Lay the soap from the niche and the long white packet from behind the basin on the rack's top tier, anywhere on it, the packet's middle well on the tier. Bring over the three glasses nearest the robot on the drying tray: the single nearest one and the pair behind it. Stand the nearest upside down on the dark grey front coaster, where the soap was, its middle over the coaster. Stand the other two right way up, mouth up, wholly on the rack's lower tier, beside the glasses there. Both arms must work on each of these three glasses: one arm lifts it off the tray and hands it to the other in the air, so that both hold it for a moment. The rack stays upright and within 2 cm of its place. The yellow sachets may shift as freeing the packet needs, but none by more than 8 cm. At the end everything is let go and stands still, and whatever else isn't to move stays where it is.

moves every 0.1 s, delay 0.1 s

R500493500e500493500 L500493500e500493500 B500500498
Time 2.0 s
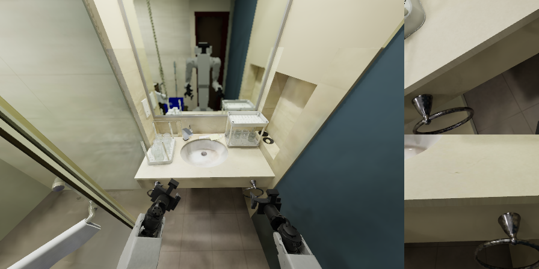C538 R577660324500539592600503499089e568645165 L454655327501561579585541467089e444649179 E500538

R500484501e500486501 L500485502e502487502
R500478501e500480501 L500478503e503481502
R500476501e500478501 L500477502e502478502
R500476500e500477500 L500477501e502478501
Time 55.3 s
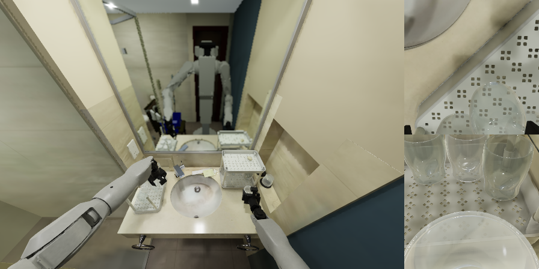C538 R586723355509540591600500490071e590656206 L416707362506600496434501425075e395619262 E500538

R500497501 L463504490500499503500
R500498500 L461503492501499503500
L457503491501500504500
L465503491500499504500
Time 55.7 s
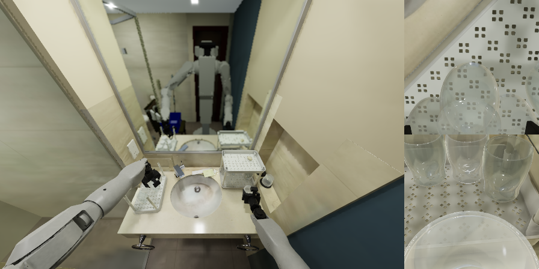C538 R586722355509540591600500490071e590656206 L402708360503600499434501425075e391617259 E500538

L468502485500499503500
L470503481
L469504478499500502500
L477502485
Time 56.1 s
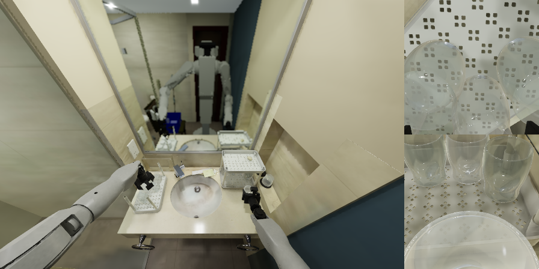C538 R586722355509539591600500490071e590656206 L393709356501600500434501425075e387615256 E500538

L484501486
L489500485
L490501484
L490503483
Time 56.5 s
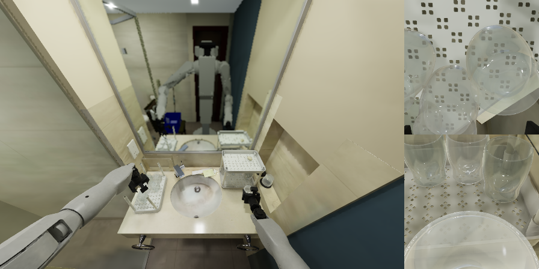C538 R586722355509539591600500490071e590656206 L387709352500600500434500425075e383613251 E500538

L491502486
L490500489
L490500490
L492501490
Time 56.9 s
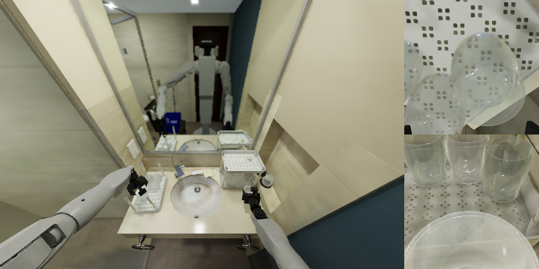C538 R586722355509539591599500490071e590656206 L385710348500600500434500425075e381613249 E500538

L493501489
L493501491
L494500494
L496499497
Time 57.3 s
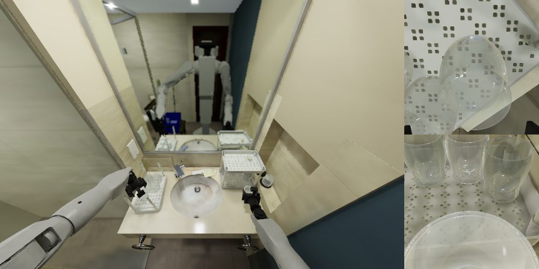C538 R586722355509539591599500490071e590656206 L384710346500600499434499425075e380612247 E500538

L497500497
L497500497
L497500497
L498500497
L498499498
L498499499
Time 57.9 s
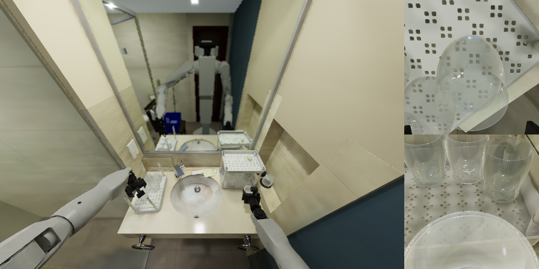C538 R586722355509539591599500490071e590656207 L383711345499600499434499425075e379612247 E500538

hold
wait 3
R500500515 L501507499
R499500530499499501490 L502516498
R497497533 L502516498
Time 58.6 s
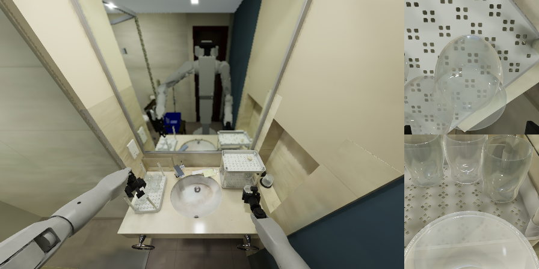C538 R587724357510540591599500490071e590656209 L382711345499600500434499425075e380612247 E500538

R497494536 L505516498
R498499536 L506516500
R498502529 L504512501
R498501529 L503511501
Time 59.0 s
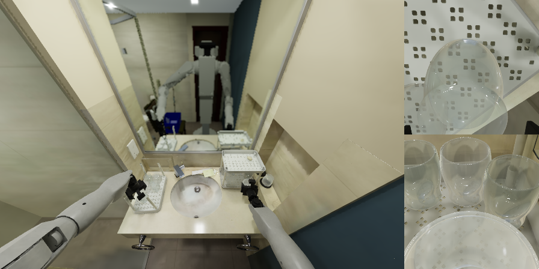C538 R588723370509540591599500490071e587656222 L382717345499600499435499424075e382615248 E500538

R497501533 L503512503
R498507532 L502508502
R498509527 L504503501
R497511519 L503499502500501499471
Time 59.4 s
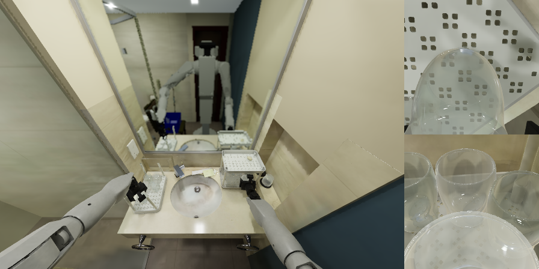C538 R588726383509540591599501489071e584654235 L382723344499600498435498424075e384617249 E500538

R497514511 L502498502500501500471
R497514505 L501498501500501500484
R497513502 L501498502500500500488
R497512501 L501497502500500500488
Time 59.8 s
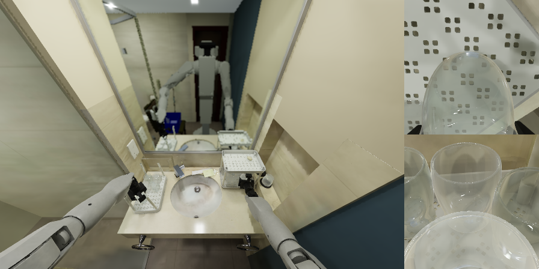C538 R588731385509540591599501489071e581652243 L382723344499600498434498425060e384617249 E500538

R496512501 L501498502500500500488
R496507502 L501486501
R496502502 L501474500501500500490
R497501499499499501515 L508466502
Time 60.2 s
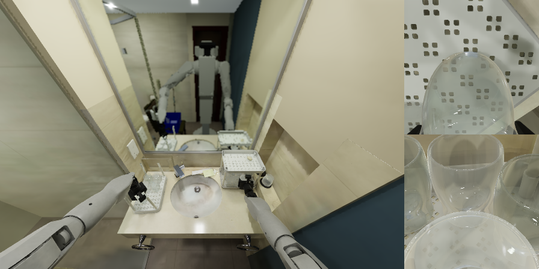C538 R588734386510539591599501489071e580652245 L384721343499600497433497425060e384617249 E500538

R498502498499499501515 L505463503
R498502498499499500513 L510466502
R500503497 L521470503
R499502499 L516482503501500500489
